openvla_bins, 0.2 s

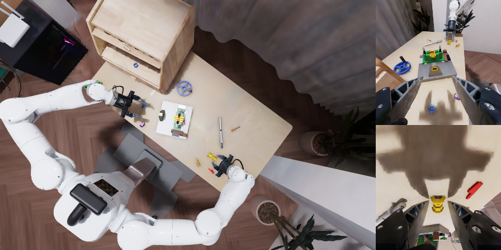R 168 211 1245, -40 -25 88, -60 80 -5, 42. L -251 -81 1121, 75 32 58, -37 93 -3, 65. Camera 1280, 0 -5 -100

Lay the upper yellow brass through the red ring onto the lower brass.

126 127 132 128 128 128 121 128 128 128 128 128 128 191
